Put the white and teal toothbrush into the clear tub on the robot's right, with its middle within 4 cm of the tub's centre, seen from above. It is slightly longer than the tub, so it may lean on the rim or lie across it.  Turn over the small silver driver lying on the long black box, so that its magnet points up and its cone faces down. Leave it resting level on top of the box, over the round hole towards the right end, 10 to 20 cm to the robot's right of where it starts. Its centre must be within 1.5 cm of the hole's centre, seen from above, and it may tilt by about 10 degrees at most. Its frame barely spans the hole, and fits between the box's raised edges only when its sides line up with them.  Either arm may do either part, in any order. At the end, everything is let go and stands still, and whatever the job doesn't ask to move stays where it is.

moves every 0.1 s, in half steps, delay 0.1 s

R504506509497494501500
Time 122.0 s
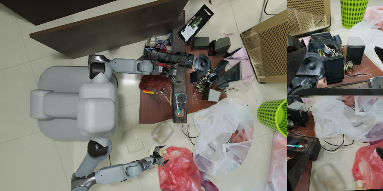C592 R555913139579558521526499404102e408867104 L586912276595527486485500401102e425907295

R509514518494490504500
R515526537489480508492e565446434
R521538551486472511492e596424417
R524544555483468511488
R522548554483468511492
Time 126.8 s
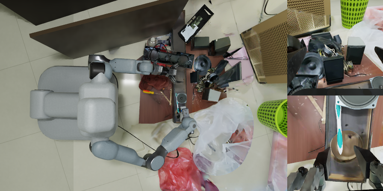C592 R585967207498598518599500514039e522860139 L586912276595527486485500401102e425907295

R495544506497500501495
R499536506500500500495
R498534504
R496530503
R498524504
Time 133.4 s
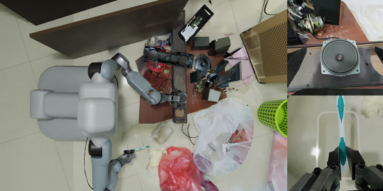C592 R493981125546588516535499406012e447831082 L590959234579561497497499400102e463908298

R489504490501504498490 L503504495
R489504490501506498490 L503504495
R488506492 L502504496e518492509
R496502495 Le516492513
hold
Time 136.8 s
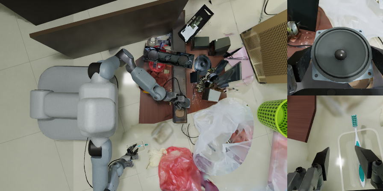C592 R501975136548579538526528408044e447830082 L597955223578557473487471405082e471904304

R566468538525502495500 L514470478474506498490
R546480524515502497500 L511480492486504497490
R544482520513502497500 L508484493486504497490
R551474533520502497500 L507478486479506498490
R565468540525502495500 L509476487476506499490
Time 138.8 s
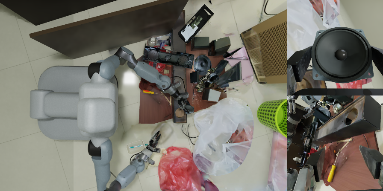C592 R546952168556534575524580445059e451857088 L600937211567518428469419450082e472903306

R563466539524502497506 L504478500476506499490
R543478522515502497500e504540518 L505486503485504499490
R542480519515504497500e503540520 L505486503485504499490
R550474525520504497500 L503478499479506498490
R560470537524502497500 L503476499474506498490
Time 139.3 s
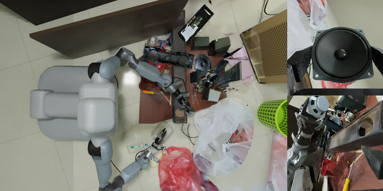C592 R557946175558521579525587458064e454866093 L600934210564506423466413465082e473903305

R544478520515502497500 L505486503485504499490
R544480520514504498507 L505488503485504499490
R551474528521504499507 L504478502479506498490
R561466540524502497505 L502478501476508499490
R542478519515502497500 L504486505485504499490
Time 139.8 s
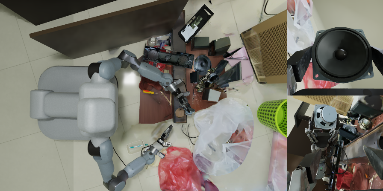C592 R568940184559506580526593474070e459876100 L600930210559491420463408483082e476903301

R543480517515504497505e515536532 L506488505485502499490
R550476525519504498505e521544542 L502482501480504499490
R553472533521502497500 L504482502480506499490
R542478519517502497500 L504486505485504499490
R537484510513504497500 L505492503494502499490
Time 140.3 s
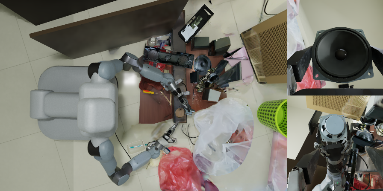C592 R579934192560492579527596489074e465885109 L600926210556478420462407499082e480903297

R530486511510502498500 L502496501
R526486511510502498500 L502494501
R523488507507502499500 L502494501
R517492506505502498500 L502494501e508494511
R515492505505500498500 L500492500e509492513
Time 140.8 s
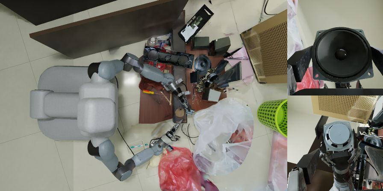C592 R585931195561484578528596497074e470889115 L600926210555477420463407501082e482903296

R513492505504500500500 L500494500
R513492505504502500500 L501492498
R513492505505502498500 L503492499
R510494503 L502492501
R507498499 L502492501
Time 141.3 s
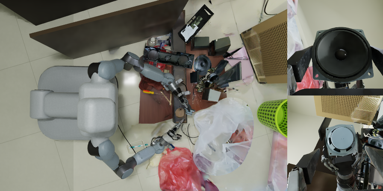C592 R588930197561481577529596501074e472891117 L600927210555478420463407500082e483902298

R504498497 L502492501
L502492501
L502492501
L502492501
L502494501
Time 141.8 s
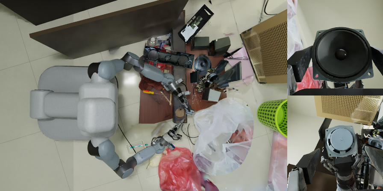C592 R588930197562481576529596501074e472891118 L600926210555477420462407500082e483902298

hold
hold
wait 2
R516494522
R532486543
R536482552
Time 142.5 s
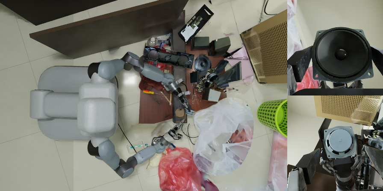C592 R591928201562481576529596501074e474892120 L600926210555477420462407501082e483902298

R535486545503500499500
R527494532
R519498523
R508502511499500502460
R503504504499500502460
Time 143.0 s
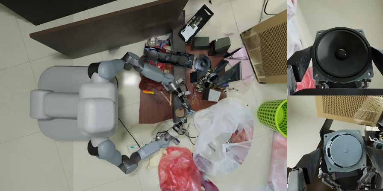C592 R597926208562479576529596502065e479893125 L600926210555477420462407501082e483902298

R497504501499500502460
R496500503500500500460 L500504500
R496500503500500500460 L500504500
R496500503500498500460 L500504500
L500504500500500500519
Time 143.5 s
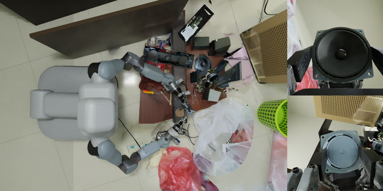C592 R597926208562480576529596501049e479893125 L600925210555476420462408501082e483902298

R496502503 L500504500500500500519
R496502503 L500504500500500500517
L499502497500500500506
hold
hold
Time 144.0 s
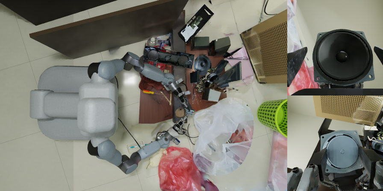C592 R597926208561480577529596502049e478892123 L600925210555476420462408501100e482902299

hold
R496506482489502503490 L492502507
R490512463478502507490 L485506517
R487518464469502509490 L480506530
R491520482464500509490 L478502538e480496539
R490518502464500509490e478478464 L484490541e481492542
R490520506464500509490e482482473 L486484536
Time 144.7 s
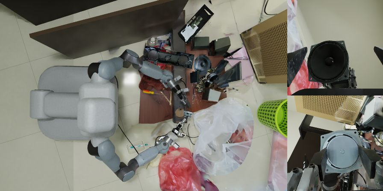C592 R595934202563509577520594473049e474886113 L597925218555477420462408500100e480901303

R491516504466500510490 L491486518
R494518504466500510490 L495494506
R495518504464500509490
R492520507464500509490
R491520509464500509490
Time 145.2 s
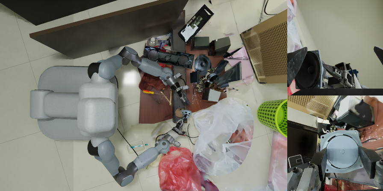C592 R594941202562536570511584447049e473882108 L596923220555476420461408501100e478901307

R492520507463500510490
R494520508463498510490
R496520507464498509490
R495522509464500509490e527510523
R493522510463500510490e530512529
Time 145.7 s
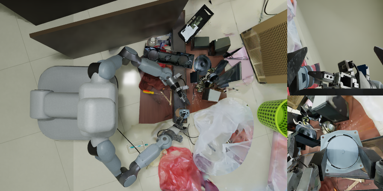C592 R592950201556566550503559419049e480880110 L596924220555476420462408501100e478901307

R495520509463500510490
R499518506464500509490
R496526507464500509490
R496530507463500510490
R497534505465500511490
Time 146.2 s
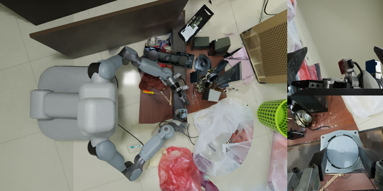C592 R590957202549584524498528404049e489882119 L596924220555476420462408501100e478901307

R500532504469500509490e553494545
R499526502477500506490e546488533
R503522499482500504490
R504518497486502502490
R500518500487502503490
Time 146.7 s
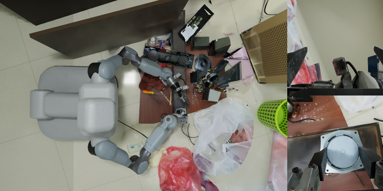C592 R590962203544589508497510401049e499882128 L596924220555476420462408501100e478901307

R500516500489502503490e526488515
R500516500489500503490e529482515
R505514496488500501490
R501512498490500502490
R501508498
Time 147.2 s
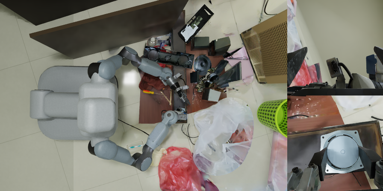C592 R590966203542591500496501400049e503881132 L596924220555476420462408501100e478901307

hold
hold
hold
hold
R503504499500502500490
R506510501500504500490
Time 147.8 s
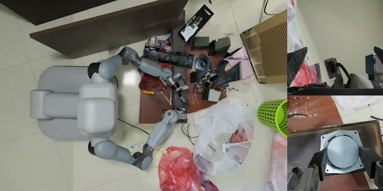C592 R590967203542591498496500400049e504881134 L596924220555476420462408501100e478901307

R506510501
R503512499
R501514498e507492499
R498518499e509490500
R499516497
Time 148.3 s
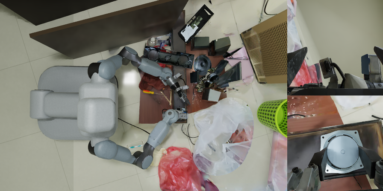C592 R591970203542591498494500400049e505881135 L596924220555476420462408501100e478901307

R501516498
R500514500
R499514502
R498514499
R498508499
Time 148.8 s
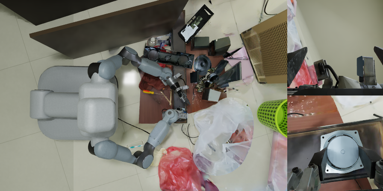C592 R591973203542591497495500400049e506881136 L596924220555476420462408501100e478901307

R497504501
hold
hold
hold
R498502499501502498524
R498502499501502498524
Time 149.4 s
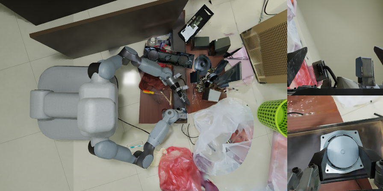C592 R591974203542591497494500400050e506881136 L596924220555476420462408501100e478901307

R497500501500500500521
R498502499499500502507
hold
hold
hold
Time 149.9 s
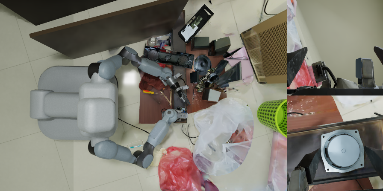C592 R591974203542591497494500400071e505881135 L596924220555476420462408501100e478901307

R492482498
R485466499
R478442504
R470428505
R469424509
R471428508
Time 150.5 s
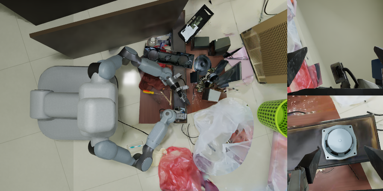C592 R585963203541591496493499400071e504879132 L596924220555476420462408501100e478901307

R484456505
R498482504
hold
hold
hold
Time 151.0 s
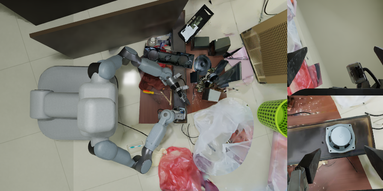C592 R582956204542591497494500400071e504878129 L596924220555476420462408501100e478901307

hold
hold
hold
hold
hold
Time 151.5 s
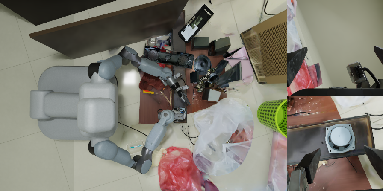C592 R583956204542591497494500400071e504878129 L596924220555476420462408501100e478901307

hold
hold
hold
hold
hold
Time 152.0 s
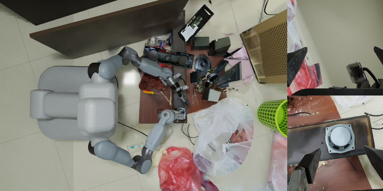C592 R583956204542591497494500400071e504878129 L596924220555476420462408501100e478901307

done
